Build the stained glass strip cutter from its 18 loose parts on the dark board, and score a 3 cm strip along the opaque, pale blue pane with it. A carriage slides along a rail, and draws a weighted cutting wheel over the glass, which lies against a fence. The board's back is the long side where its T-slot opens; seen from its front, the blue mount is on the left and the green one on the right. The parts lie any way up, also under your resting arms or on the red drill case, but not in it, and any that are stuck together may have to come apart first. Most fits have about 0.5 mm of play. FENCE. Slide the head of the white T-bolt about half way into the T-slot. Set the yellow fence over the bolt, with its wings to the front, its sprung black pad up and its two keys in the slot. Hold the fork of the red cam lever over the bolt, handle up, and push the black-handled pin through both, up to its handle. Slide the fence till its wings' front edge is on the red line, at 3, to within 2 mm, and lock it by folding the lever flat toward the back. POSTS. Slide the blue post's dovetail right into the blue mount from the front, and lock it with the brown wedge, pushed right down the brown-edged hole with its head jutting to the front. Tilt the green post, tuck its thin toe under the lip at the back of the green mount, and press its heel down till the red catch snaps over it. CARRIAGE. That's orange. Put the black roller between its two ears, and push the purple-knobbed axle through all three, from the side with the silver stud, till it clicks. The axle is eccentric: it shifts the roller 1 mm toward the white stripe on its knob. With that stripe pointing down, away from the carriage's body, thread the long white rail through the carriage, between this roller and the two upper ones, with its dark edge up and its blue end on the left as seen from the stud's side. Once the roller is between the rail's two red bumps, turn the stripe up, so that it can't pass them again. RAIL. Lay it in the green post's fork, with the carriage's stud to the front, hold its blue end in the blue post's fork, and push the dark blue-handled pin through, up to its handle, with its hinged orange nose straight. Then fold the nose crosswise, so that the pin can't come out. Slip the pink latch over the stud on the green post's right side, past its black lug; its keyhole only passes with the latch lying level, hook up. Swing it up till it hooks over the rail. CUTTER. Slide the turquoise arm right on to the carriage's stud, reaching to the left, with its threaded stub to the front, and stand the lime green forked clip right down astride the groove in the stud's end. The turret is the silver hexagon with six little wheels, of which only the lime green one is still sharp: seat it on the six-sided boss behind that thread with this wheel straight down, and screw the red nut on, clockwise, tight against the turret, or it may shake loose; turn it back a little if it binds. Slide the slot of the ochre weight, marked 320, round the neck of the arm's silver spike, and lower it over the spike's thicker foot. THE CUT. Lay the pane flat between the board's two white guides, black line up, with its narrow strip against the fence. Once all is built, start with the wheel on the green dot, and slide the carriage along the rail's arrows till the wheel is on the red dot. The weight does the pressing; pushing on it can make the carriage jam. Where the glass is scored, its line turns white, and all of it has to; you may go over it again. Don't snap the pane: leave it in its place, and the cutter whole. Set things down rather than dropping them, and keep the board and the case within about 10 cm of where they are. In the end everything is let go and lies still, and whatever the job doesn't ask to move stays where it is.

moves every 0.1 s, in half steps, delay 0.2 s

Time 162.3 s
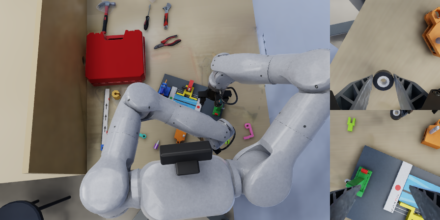C573 R551735329497597477400496496068e592615310 L546754290498600502437498578029e476664310

R456536468482510499500 L437486503e467446516
R456536468480512499500 L433492505505502505490
R452538465478514501500 L427498504
R456538470480510499500 L431500500
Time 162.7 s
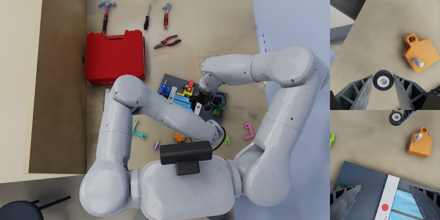C573 R540742322493592462400496508068e583623317 L532750290497600504438495578029e466656313

R456538468480510499500 L431500500e449468501
R450538465480512501500 L427500500e445464500
R456536466480512501500 L431498502
R456536466480512501500 L431500500496498499490
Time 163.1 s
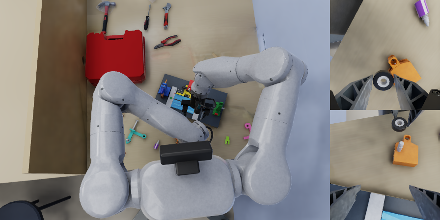C573 R532748316489587451402497517068e576630321 L520750290497600505438494578029e457652313

R454538467480512501500 L432502498
R456536468480510499500 L433502501
R473524480488504500500 L460500498498498500490
R489510490 L468500499
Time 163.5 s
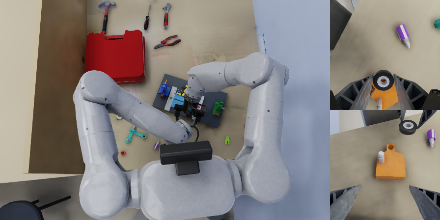C573 R523755310483578440404500527068e570640323 L507750290498600503438496578029e445648312

L467502501496498499490e469480490
L466504499e469480490
L471502504500498500490
L476502499
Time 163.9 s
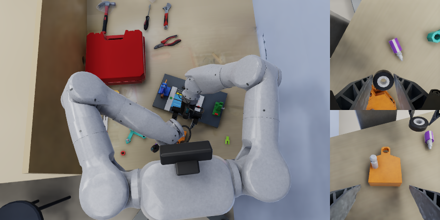C573 R521757308482576438404500528068e568644324 L501750289498600501437498578029e438646310

Re510506499 L480502499498498498490
Re510508499 L484502500
L484502500
L484502500
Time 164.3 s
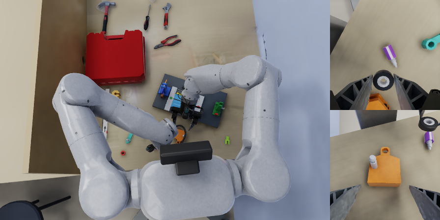C573 R520757308482576438404500528068e568644324 L497750289500600501436499577029e433644308

L484502500
L490500501
L496500499
hold
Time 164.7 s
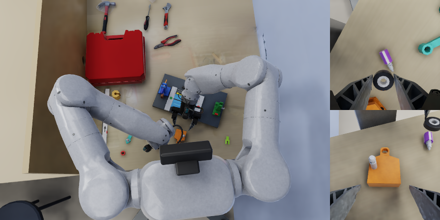C573 R520757308482576438404500528068e569645324 L494750289500600501436499577029e430644306

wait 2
R499510494
R498518488
R496518485
R495510489
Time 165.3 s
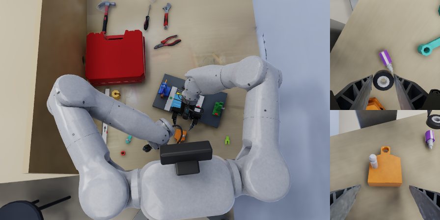C573 R521758307482576438404500528068e569646324 L494750289500600501436499577029e430644306

R497508492
R497510492
R497512490
R497512490
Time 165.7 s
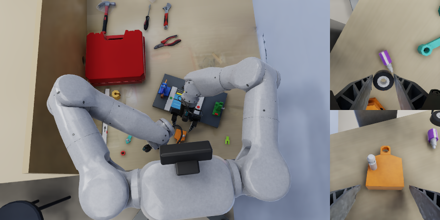C573 R520760306482576438404500528068e569647324 L494750289499600501436499577029e430644306

R497512490
R497510492
R499506494500500498460
R500502498500500498460
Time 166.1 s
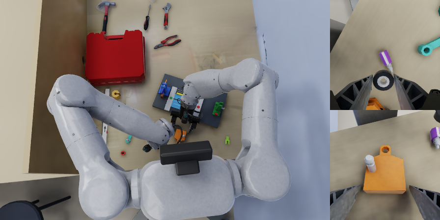C573 R519762304482576438404500528068e568649324 L494750289499600501436499577029e430644306

R500500498500500500460
R500500498500500500460
R500500498500500500460
R500500498500500500460
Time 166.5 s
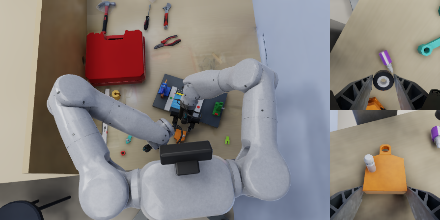C573 R519763304482577438404500528052e568649324 L494750289499600501436499577029e430644306

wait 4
R500492500
R500484500
R499486506500514500490
R500494512500528500490
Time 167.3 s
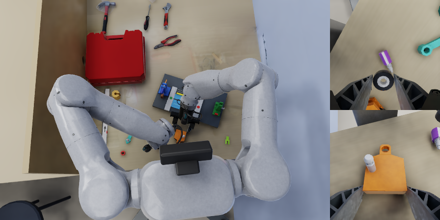C573 R519762303482577438404500528052e569648324 L494750289499600501436499577029e430644306

R502500514500534500490
R502500512500534500490
R500500512500532500490 L518518517503500492490
R503500510498528500490 L534534529508500487490
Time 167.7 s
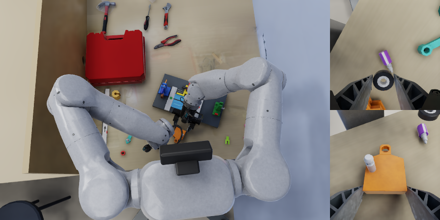C573 R519761305471577443411500545052e574647323 L494750289499600501436499577029e430644306

R503500508498520500490 L527532522507498491490
R501500508500518500490 L520528513505500495490
R499500506500518500490 L518528513503500494490
R501498504500514500490 L515526510503500494490
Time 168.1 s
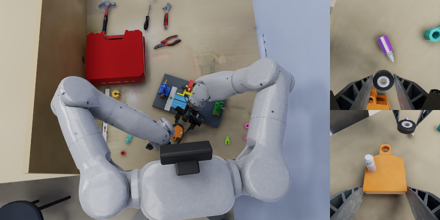C573 R518761307462577448420501560052e579646322 L499755294506600505436500577029e431648307

R501498504500512500490 L511522510
R501500504500510500490 L509518505503500496490
R501500504500508500490 L509514505
R501500508500518500490 L502508500
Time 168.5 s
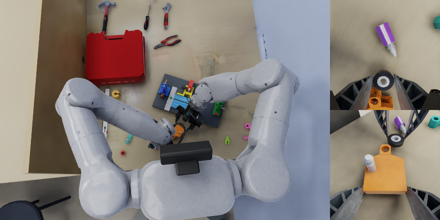C573 R518761308458577452426501567052e582646321 L502760297510599508436500577029e433652307

R498500512500528502490
R503504507498520502490
R504506501498508500490
R502508500
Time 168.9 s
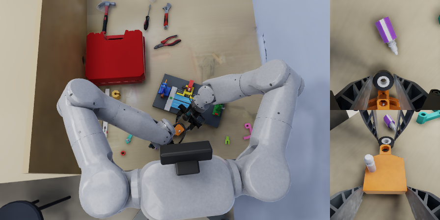C573 R518761310451577458435500576052e585646320 L503761297511599508436501577029e433653307

R502510502
R500506500
hold
hold
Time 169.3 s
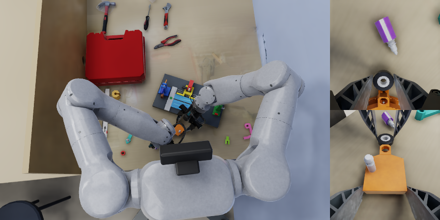C573 R518763310451577459437501577052e586647320 L503761297511599508436500577029e433653307

hold
L504500503
L506500503
L508500503
L507498505
L509498505
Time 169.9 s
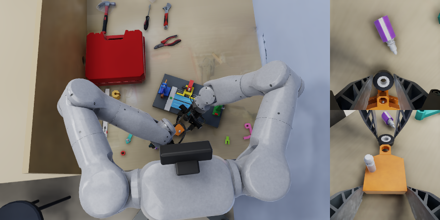C573 R518763310451577459437501578052e586647320 L503762297510599508436500577029e434653307

L509498505
L508500503
L506502503
L506502503
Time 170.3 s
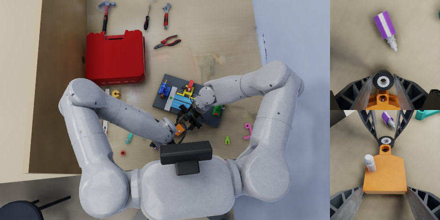C573 R518763310451577459437501578052e586647320 L504762298510599508436500577029e434653308

L506502503
L506502503
L504502503
L504500503497498504490
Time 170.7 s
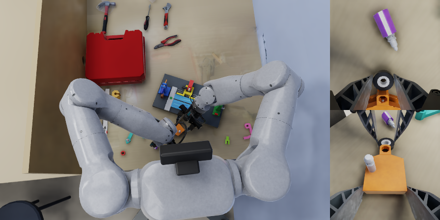C573 R518763310451577459437501578052e586647320 L504762298510599508436500577029e435654308

L504498503493498507490
L504496503493500509490
L506496503492500511490
L506494503492500511490
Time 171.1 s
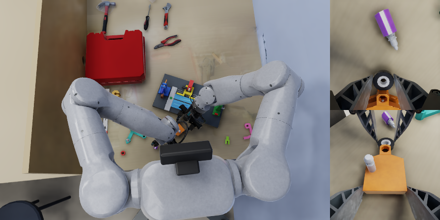C573 R518763310451577459437501578052e586647320 L504762298506600504435501576029e437653309

L505492505493502509490
L509494509495502505490
L512496512
L512498512502500498490
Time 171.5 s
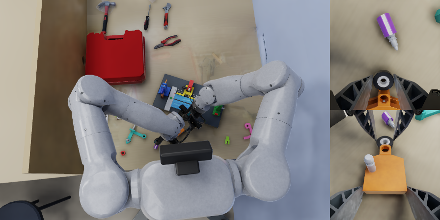C573 R518763310451577459437501578052e586647320 L504762298499600498436501577029e441653310

L513498510505500497490
L515498510
L513496508
L513498508
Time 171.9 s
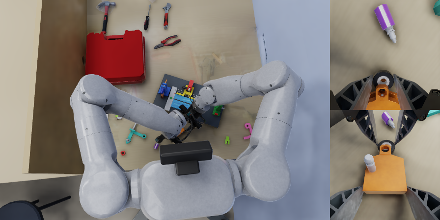C573 R518763310451577459437501578052e586647320 L506762300499600499436500577029e443652311

L515500508
L511498506
L506498501
hold
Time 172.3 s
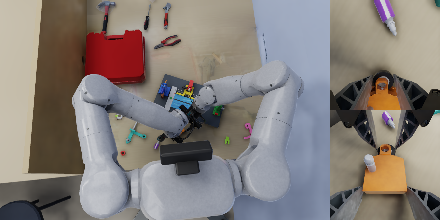C573 R518763310451577459437501578052e586647320 L507762301500600500436500577029e444653311

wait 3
L502498500500500498514
L502498500500500498513
L502500500500500500511
hold
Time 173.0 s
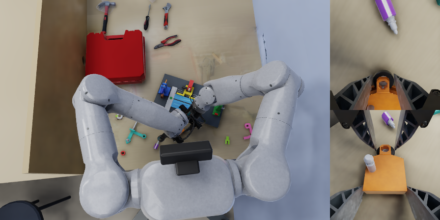C573 R518763310451577459437501578052e586647320 L508762301500600500436500577035e444653311

hold
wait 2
L485478490
L471456478
L467444475
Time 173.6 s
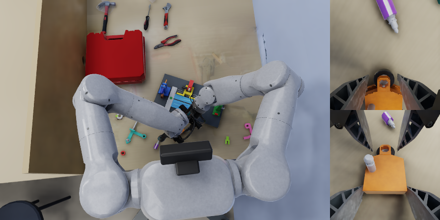C573 R518763310451577459437501578052e586647320 L508761301500600500436500577041e443652311

L467444475
L482466485500500498491
L496488497500500498491
L500498502500498500494
